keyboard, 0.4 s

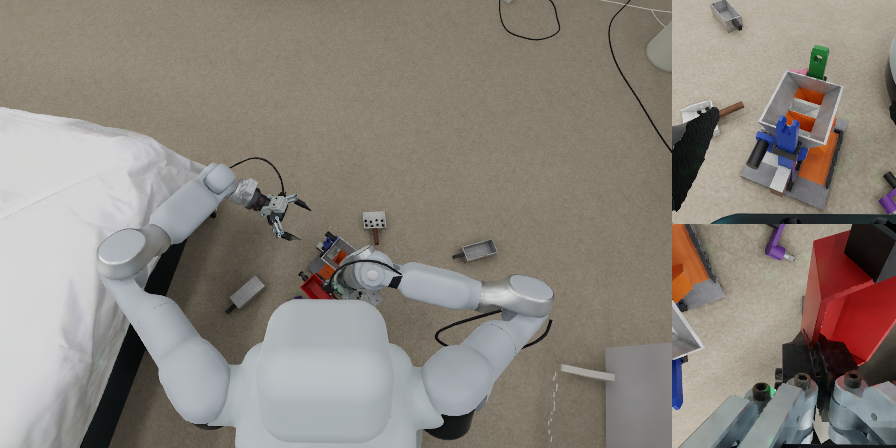R -40 1220 241, -46 89 4, -73 -35 -59, 3. L -89 1167 419, 82 49 -28, -32 0 -95, 101. Camera 1495, 0 94 34, 100 0 0

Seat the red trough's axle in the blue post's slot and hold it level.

R> d19 f5 w33 i8 q3 l4 x3
